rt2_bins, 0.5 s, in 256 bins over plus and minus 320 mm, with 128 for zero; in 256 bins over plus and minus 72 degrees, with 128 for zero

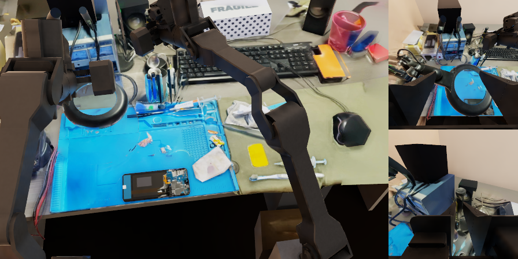R 605 52 214, 79 51 -34, 54 -84 -2, 11. L 343 221 302, 75 -1 -66, 1 -100 2, 86. Camera -223 53 859, 59 -8 -80, -14 -99 0

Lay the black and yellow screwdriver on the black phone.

0 127 128 123 128 128 128 255 128 128 128 128 128 128 0
